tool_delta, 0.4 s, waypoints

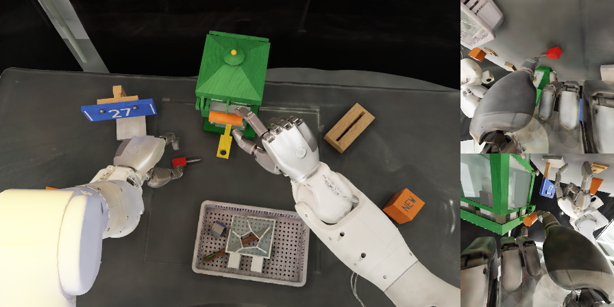R 18 754 303, -71 30 63, -7 86 -50, 39, tips -51 -69 200, -48 -118 200, -25 -77 96, -5 -80 91, 13 -87 82. L -121 896 274, 41 89 17, -24 -8 97, 36, tips -47 73 197, -46 118 197, -25 77 98, -4 79 93, 14 85 83. Camera 950, 0 95 30, 100 0 0

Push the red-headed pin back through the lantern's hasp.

R501500489500500500502t500499500i500500500r500500500 L500500500500500500502t500501500i500500500m500500500r500500500
